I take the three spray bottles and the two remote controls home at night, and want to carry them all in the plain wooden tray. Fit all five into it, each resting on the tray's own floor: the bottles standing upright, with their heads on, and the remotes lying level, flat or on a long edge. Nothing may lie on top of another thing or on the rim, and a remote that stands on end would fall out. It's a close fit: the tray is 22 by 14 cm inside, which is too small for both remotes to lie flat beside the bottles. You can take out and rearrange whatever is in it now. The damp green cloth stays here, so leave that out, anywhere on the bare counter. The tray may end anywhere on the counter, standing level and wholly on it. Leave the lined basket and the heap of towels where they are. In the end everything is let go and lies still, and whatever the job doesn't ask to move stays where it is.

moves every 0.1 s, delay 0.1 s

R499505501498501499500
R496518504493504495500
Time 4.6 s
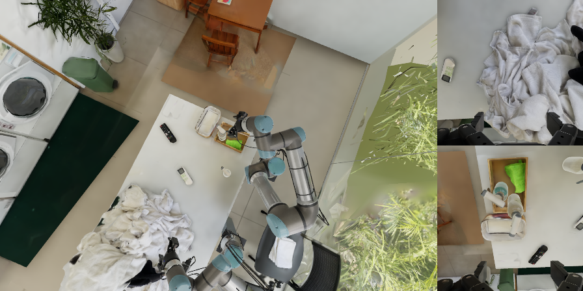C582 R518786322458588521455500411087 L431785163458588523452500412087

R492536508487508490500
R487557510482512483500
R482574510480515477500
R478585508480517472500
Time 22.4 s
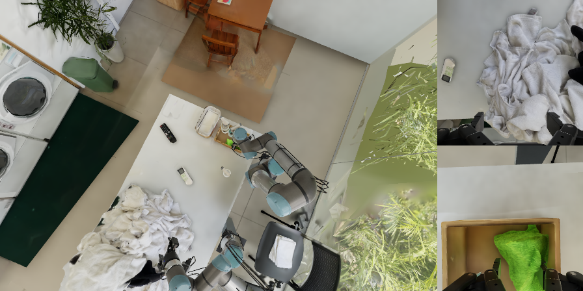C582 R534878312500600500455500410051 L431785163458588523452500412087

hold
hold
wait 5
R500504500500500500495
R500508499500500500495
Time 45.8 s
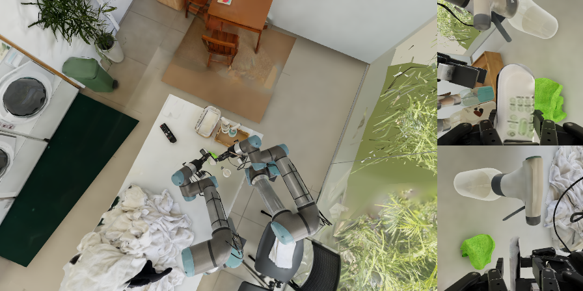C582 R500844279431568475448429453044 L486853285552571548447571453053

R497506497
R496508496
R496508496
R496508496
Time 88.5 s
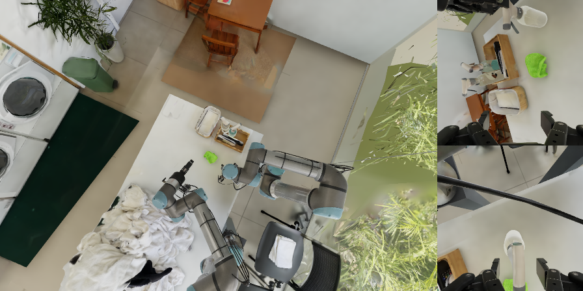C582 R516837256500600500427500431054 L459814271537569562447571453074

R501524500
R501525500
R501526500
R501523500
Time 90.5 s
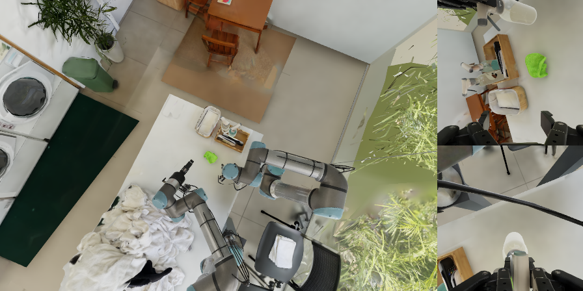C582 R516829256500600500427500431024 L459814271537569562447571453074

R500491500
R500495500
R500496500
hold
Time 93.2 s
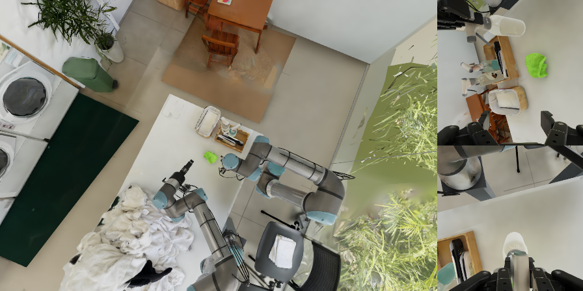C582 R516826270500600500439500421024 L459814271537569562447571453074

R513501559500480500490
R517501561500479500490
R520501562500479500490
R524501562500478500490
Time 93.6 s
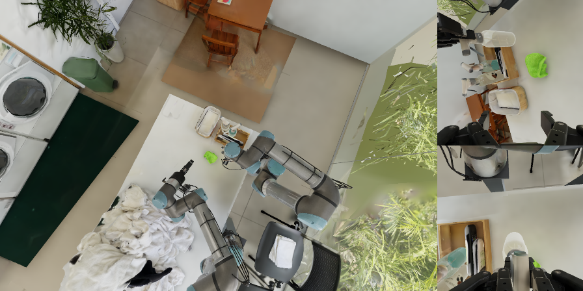C582 R519827284500600499453500412024 L459814271537569562447571453074

R527501561500478500490
R530501559500478500490
R532501556500478500490
R534501553500479500490
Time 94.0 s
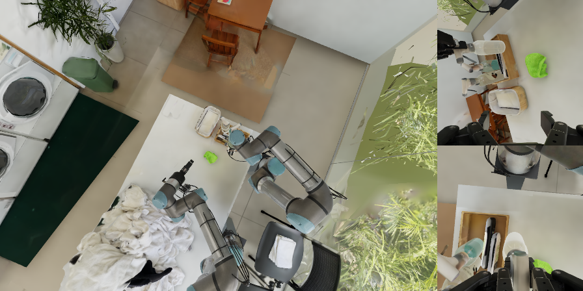C582 R525827298500600499469499405024 L459814271537569562447571453074

R535501550500480500490
R536501546500481500490
R536501541500482500490
R534501537500483501490
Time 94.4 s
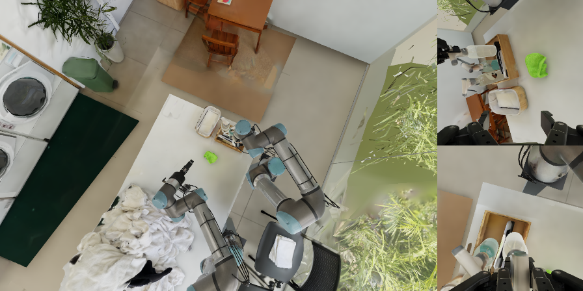C582 R534827311500600499486499401024 L459814271537569562447571453074

R532501532500485501490
R529500527500486501490
R525500522500488500490
R520500517500491500490
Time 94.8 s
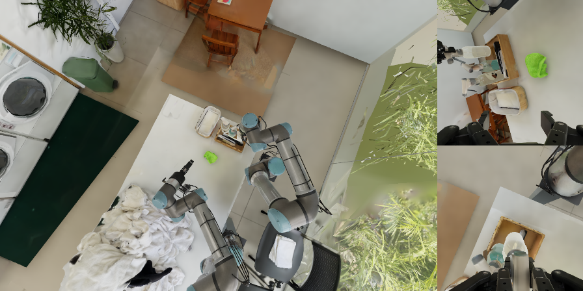C582 R542828319500600499499499400024 L459814271537569562447571453074

R514500512500493500490
R509500507500496500490
R505500504
R503500502
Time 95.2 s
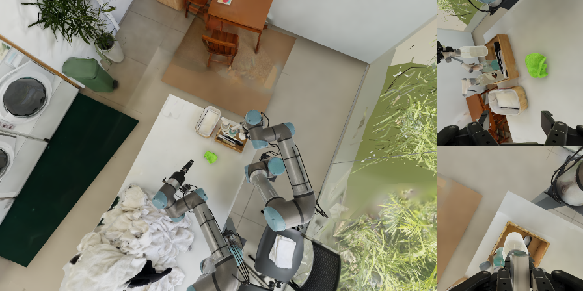C582 R545828322500600499506499400024 L459814271537569562447571453074

hold
hold
hold
hold
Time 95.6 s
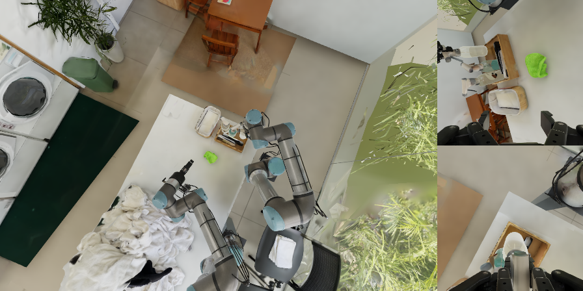C582 R546828323500600499506499400024 L459814271537569562447571453074

hold
R500506499
R500512499
R500517500
R499521500
R499523500
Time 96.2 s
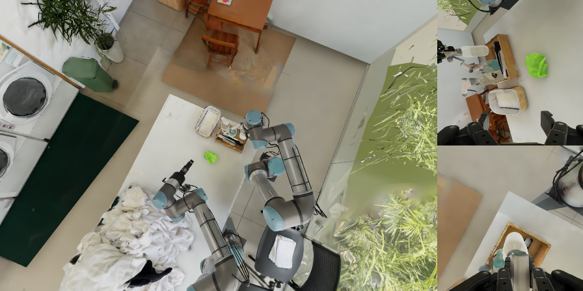C582 R546830322500600499506499400024 L459814271537569562447571453074

R499522500
R499522500
R499523500
R500524500
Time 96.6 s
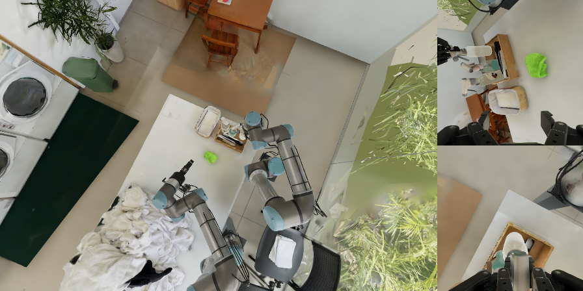C582 R546835322500600499506499400024 L459814271537569562447571453074

R500525500
R500525500
R500523500
R499518501
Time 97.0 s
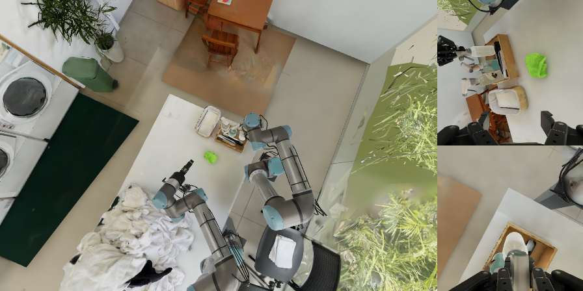C582 R546841322500600499506499400024 L459814271537569562447571453074

R499514501
R499510501
R500509500
R500506500
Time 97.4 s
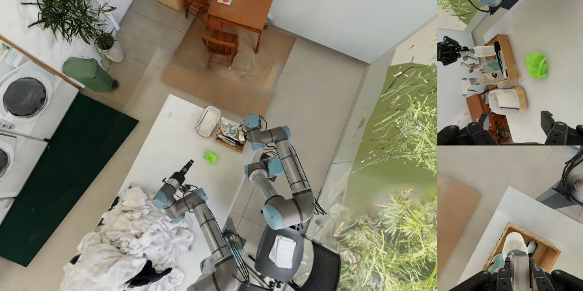C582 R546845322500600499506499400024 L459814271537569562447571453074

R500505500
R500503500500500500521
R499503500500500500521
R499502500500500500521
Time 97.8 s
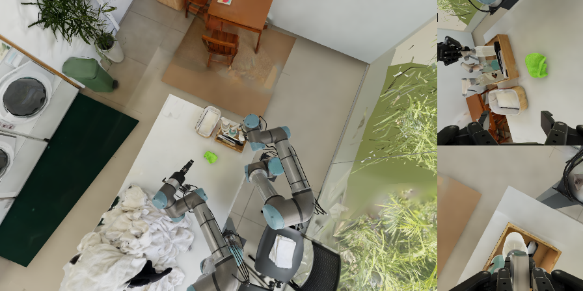C582 R546846322500600499506499400024 L459814271537569562447571453074

R499501500500500500521
R500480500500500500514
R500459500
R500438501
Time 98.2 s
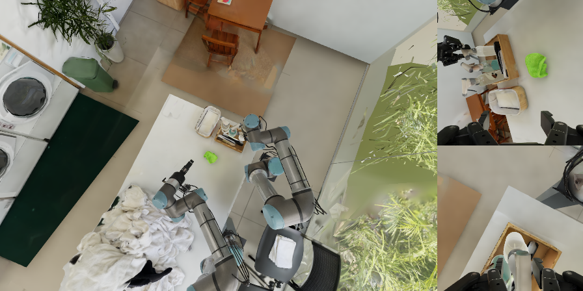C582 R546845322500600499506499400045 L459814271537569562447571453074

R500424501
R500417500
R500414500
R500412500500500500540
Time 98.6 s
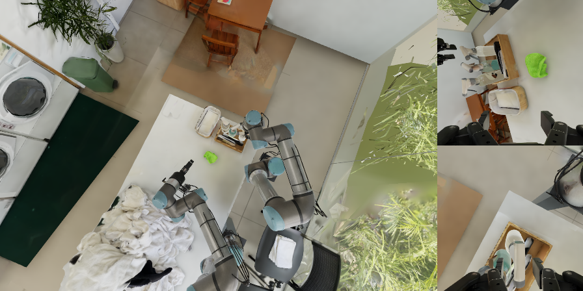C582 R546829323500600499506499400044 L459814271537569562447571453074

R500412500500500500540
R500433500500500500540
R500454500500500500540
R500474500500500500530
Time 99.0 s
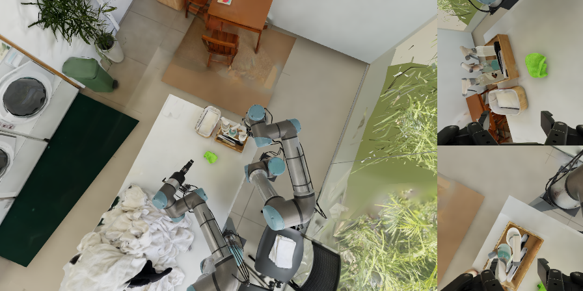C582 R546809323500600499506499400064 L459814271537569562447571453074

R500487500500500500517
R500495500
hold
R500504500
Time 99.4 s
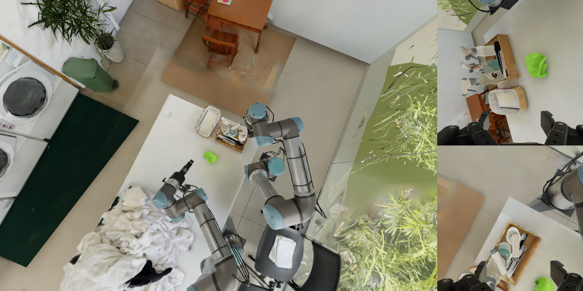C582 R546803322500600499506499400087 L459814271537569562447571453074

R500505500
R500505500
R500505500
R500503500
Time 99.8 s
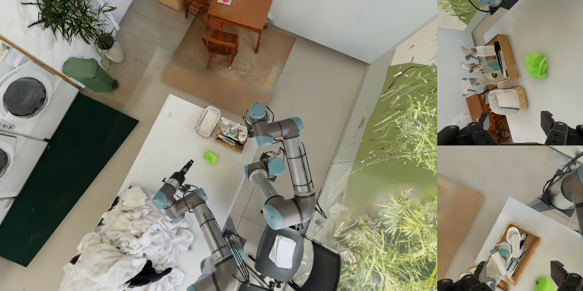C582 R546804323500600499506499400088 L459814271537569562447571453074

hold
hold
hold
hold
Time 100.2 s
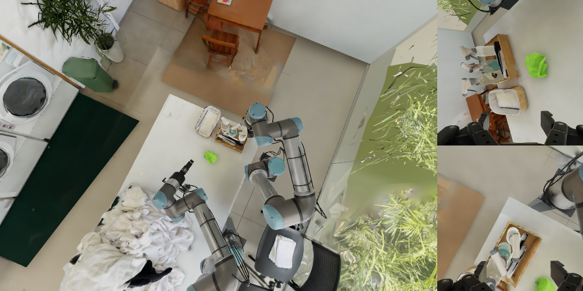C582 R546804323500600499506499400088 L459814271537569562447571453074

hold
hold
hold
hold
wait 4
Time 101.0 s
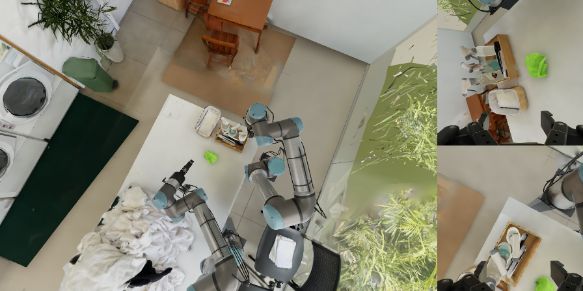C582 R546804323500600499506499400088 L459814271537569562447571453074

hold
hold
hold
hold
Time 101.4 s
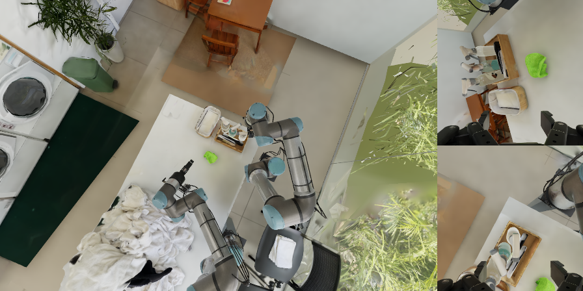C582 R546804323500600499506499400088 L459814271537569562447571453074

done
